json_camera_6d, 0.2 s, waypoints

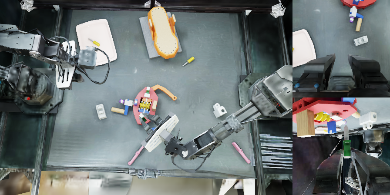R -14 71 832, -62 -42 66, -69 69 -21, 11. L -219 -75 789, 31 27 91, -2 96 -28, 24. Camera 937, 1 -28 -96
{"right": {"position": [-0.014, 0.071, 0.832], "rotation": [0.366, 0.590, 0.720, -0.695, 0.688, -0.210], "gripper": 0.011}, "left": {"position": [-0.219, -0.075, 0.789], "rotation": [0.951, -0.065, -0.302, -0.021, 0.961, -0.276], "gripper": 0.024}}

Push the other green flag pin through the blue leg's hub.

{"right": {"position": [-0.013, 0.073, 0.839], "rotation": [0.372, 0.568, 0.734, -0.687, 0.700, -0.194], "gripper": 0.000}, "left": {"position": [-0.218, -0.075, 0.789], "rotation": [0.951, -0.070, -0.301, -0.018, 0.960, -0.279], "gripper": 0.024}}
